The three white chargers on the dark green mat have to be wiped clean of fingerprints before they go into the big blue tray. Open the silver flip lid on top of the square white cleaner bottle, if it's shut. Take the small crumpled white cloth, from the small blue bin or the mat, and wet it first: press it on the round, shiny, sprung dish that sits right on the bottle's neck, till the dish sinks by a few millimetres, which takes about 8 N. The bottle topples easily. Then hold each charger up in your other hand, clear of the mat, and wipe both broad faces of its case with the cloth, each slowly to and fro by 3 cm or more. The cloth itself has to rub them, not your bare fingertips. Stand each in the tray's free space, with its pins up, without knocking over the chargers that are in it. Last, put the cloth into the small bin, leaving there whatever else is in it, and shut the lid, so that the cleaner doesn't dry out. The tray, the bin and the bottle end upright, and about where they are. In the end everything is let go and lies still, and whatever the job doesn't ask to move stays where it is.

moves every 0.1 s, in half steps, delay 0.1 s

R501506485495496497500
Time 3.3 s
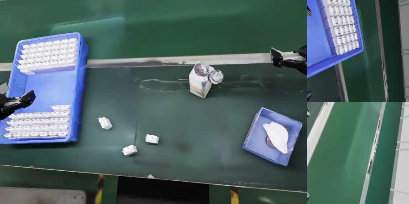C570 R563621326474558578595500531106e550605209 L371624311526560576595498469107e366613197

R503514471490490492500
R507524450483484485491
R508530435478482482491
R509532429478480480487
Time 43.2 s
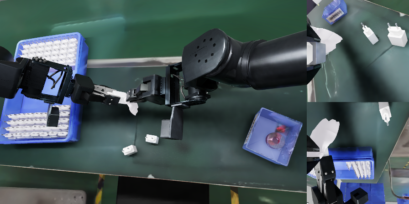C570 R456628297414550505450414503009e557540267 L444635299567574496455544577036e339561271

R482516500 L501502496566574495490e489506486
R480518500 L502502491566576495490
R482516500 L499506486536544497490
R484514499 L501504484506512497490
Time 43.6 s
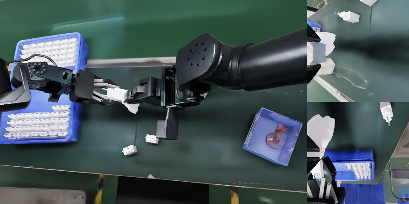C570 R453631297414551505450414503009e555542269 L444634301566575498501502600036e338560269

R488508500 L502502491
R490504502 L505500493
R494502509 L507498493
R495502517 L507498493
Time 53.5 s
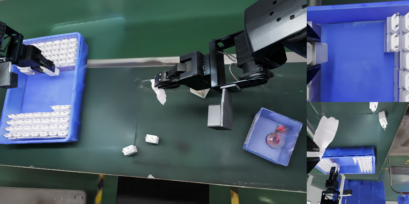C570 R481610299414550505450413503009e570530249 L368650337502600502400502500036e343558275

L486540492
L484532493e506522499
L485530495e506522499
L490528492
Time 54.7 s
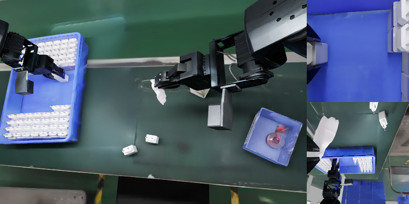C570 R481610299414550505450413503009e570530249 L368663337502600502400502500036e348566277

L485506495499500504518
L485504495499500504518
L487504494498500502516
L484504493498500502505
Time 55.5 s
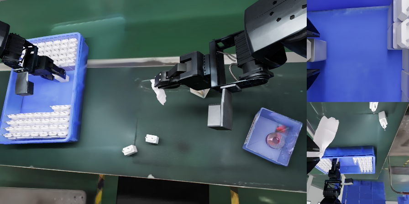C570 R481610299414550505450413503009e570530249 L367665336501600502400501500053e348566276

hold
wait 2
L506478501
L512456500
L509420504
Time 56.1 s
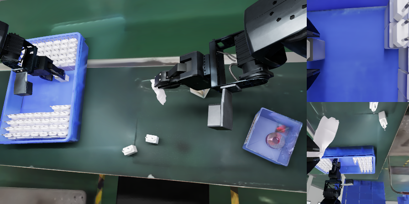C570 R481610299414550505450413503009e570530249 L367662335500600500400500500053e347565276

L503396506
L529406490
L557428470502502500500
L567466458
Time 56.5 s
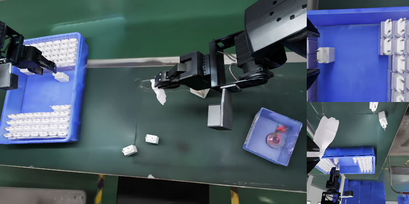C570 R481610299414550505450413503009e570530249 L372645333500600500400500500053e341559273

L562490463502504500500
L559502458
L537502470
L537504472500504500500
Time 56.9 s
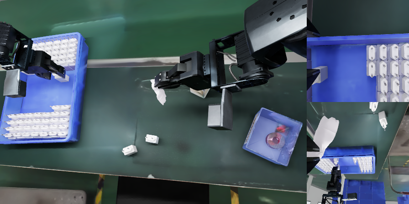C570 R481610299414550505450413503009e570530249 L383642326500600501400500502053e338559270

L548504466e499520494
L563506455498504498500e501524494
L543504471
L542504474
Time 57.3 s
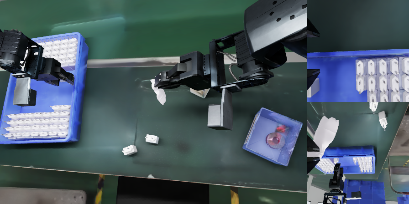C570 R481610299414550505450413503009e570530249 L393643319500600501400500504053e338562269

L553504467500502500500
L563506457500506498500
L541506470
L539506470500502500505
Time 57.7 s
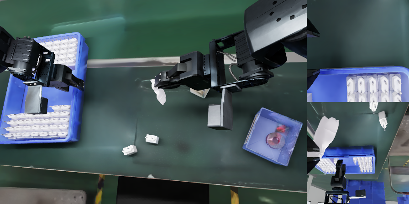C570 R481610299414550505450413503009e570530249 L403643313500600501400500506053e339564269

L550508466500502502505
L563510455
L539506472
L539506472498504498500
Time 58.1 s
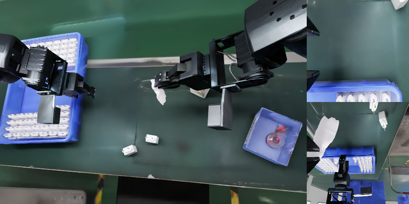C570 R481610299414550505450413503009e570530249 L413645306500600501400500507057e342567271

L550506466
L563508455500504500500e526536507
L539506470e519528502
L543506471500504498500
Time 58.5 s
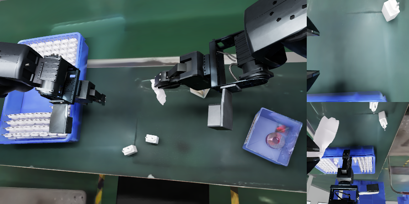C570 R481610299414550505450413503009e570530249 L421646300499600501400499509057e345571272

L551506470
L563506457498504498500
L539506470
L539506472500502500506
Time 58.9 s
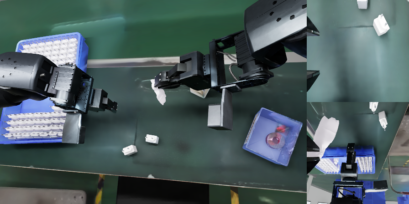C570 R481610299414550505450413503009e570530249 L431647294500600500401500511057e350576274

L550508466500502500506
L564508453500506498500
L539506470
L539504470
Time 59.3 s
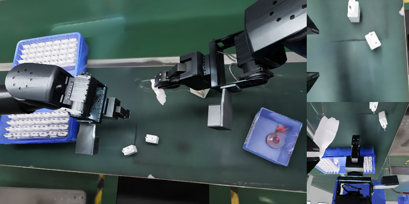C570 R481610299414550505450413503009e570530249 L440648287500600501401500513063e357580276

L550506466500502500500
L563508455
L539506470e538502515
L536506475498502500500e536496517
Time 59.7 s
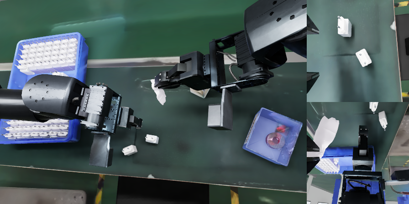C570 R481610299414550505450413503009e570530249 L451649280501600500401501515063e366585277

L539502478
L540504474500504500500
L531506480
L523504483
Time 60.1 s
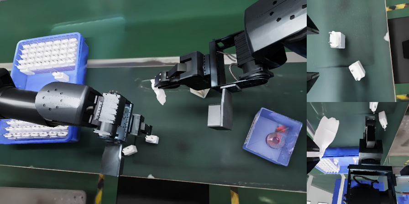C570 R481610299414550505450413503009e570530249 L458650275501600500401501517063e373585280

L514502489e519488513
L513504491500500502505e517484515
L511500496502502502505
L513500493
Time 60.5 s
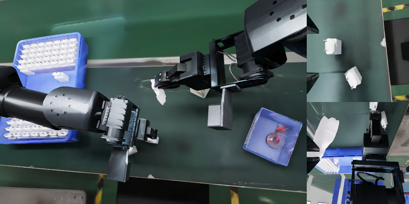C570 R481610299414550505450413503009e570530249 L462650272500600500402500517065e377585281

L509502496
L509502496
L509502496e514486511
L511502494e515484513
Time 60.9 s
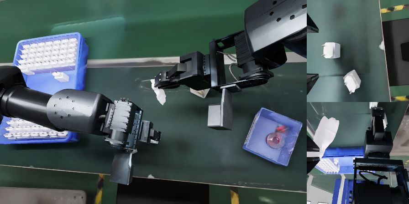C570 R481610299414550505450413503009e570530249 L464651271500600500402500518067e379585282

L506500501
hold
hold
hold
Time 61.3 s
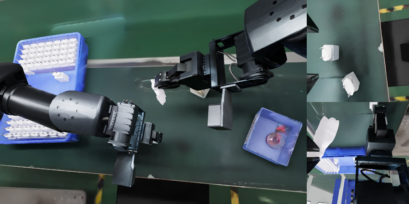C570 R481610299414550505450413503009e570530249 L465651270500600500402500518067e381583283

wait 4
L500518500500502500495
L500538500500502500495
L498550498500502500490
L497550494498502500493
L495536495498502502495
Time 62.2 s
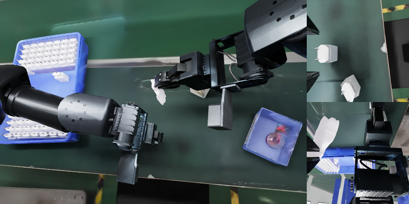C570 R481610299414550505450413503009e570530249 L465658271501600500402501518059e382585282

L497528496500502502495
L500528498500502500495
L499526496
L500520498
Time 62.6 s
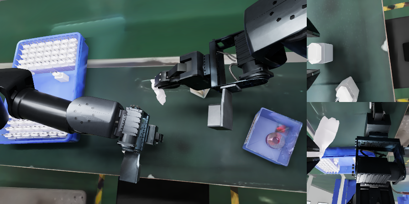C570 R481610299414550505450413503009e570530249 L465664270500600500402500519053e382587281

L500516498
L500514498e498516488
L499514496e498518488
L499514496
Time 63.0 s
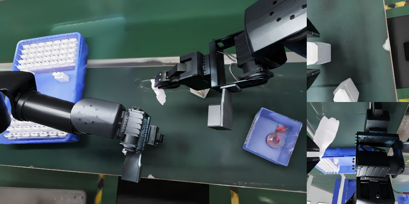C570 R481610299414550505450413503009e570530249 L465667270500600500402500520053e383588280

L498512500
L500512500
L500508498500500500460
L499502496500500500460
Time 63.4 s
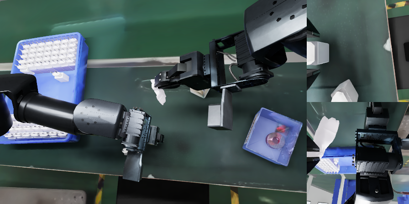C570 R481610299414550505450413503009e570530249 L465669271500600500402500519047e383590279

L499500496500500500460
L500500498500500500464
L498502498500500500464
L498502498500500500464
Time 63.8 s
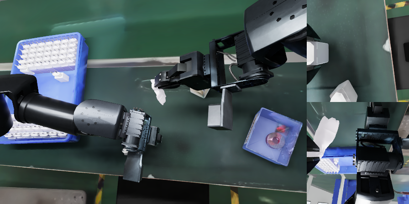C570 R481610299414550505450413503009e570530249 L465669270500600500402500519036e383590279

hold
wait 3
L500478500
L500454500
L503434506502502498490
